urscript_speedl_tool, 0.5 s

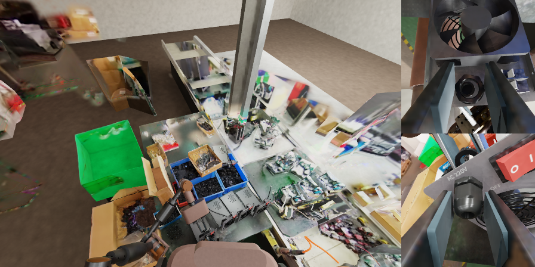R 47 1164 317, -66 41 63, 72 58 38, 23. L 17 1163 376, 38 70 -60, 88 -8 47, 23. Camera 1315, 0 71 70, 100 0 0

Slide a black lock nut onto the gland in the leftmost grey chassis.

speedl(in_tool([0.005, 0.001, 0.009, 0.00, 0.00, 0.00]), a=5) # right
rq_move(216) # right
speedl(in_tool([0.000, 0.000, 0.000, 0.00, 0.00, 0.00]), a=5) # left
rq_move(203) # left
